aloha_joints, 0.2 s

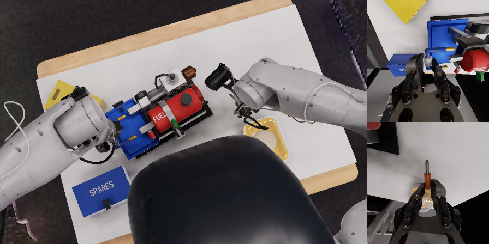R joints -32 -44 6 -90 -23 19 67, 360 -228 51, 0 0 -100, 49 -87 0, 13. L joints 11 -51 10 -96 -39 57 -30, 375 140 137, 2 -11 -99, 22 -97 11, 17. Camera 140 21 1270, 19 -6 -98, -29 -96 0
[0.196, -0.886, 0.167, -1.679, -0.682, 0.998, -0.528, 0.14, -0.553, -0.763, 0.109, -1.570, -0.402, 0.334, 1.174, 0.11]

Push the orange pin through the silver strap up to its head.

[0.208, -0.901, 0.175, -1.644, -0.692, 0.985, -0.510, 0.00, -0.537, -0.762, 0.085, -1.571, -0.385, 0.340, 1.161, 0.00]
